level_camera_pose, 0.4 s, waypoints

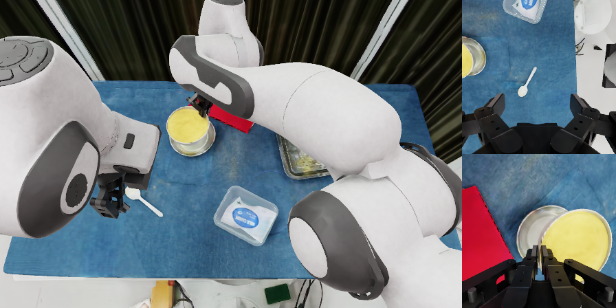R -76 730 445, -20 96 -18, -72 -27 -64, 5. L -186 530 168, 0 100 -2, -14 -2 -99, 85. Camera 842, 0 92 39, 100 0 0
R481682361480596482428473436005 L453632292500600498486498401085

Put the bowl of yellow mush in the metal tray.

R516680361488596475456472415000
